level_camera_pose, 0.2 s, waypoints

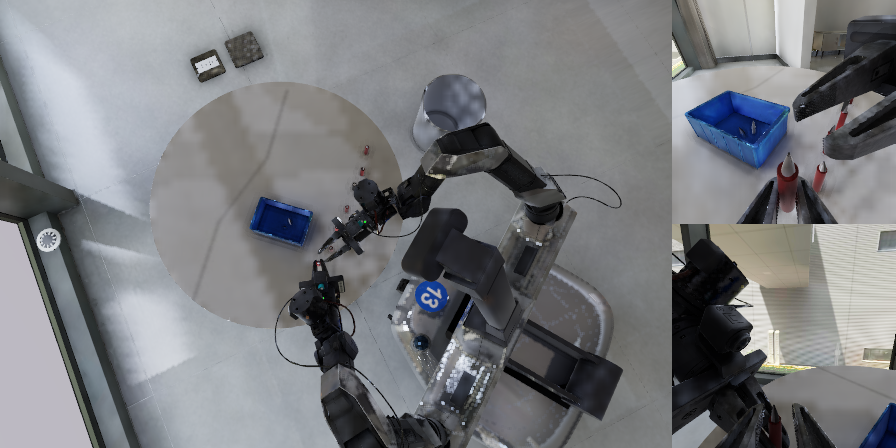R -24 943 106, -78 20 -59, -61 0 80, 21. L -40 990 87, -13 60 79, 99 -1 17, 10. Camera 1508, 0 98 19, 100 0 0
R494736277422520441439500580021 L490748272487560579599499517010

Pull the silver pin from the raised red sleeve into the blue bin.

R491738273422521441440501580021 L490748272486560579598500518000
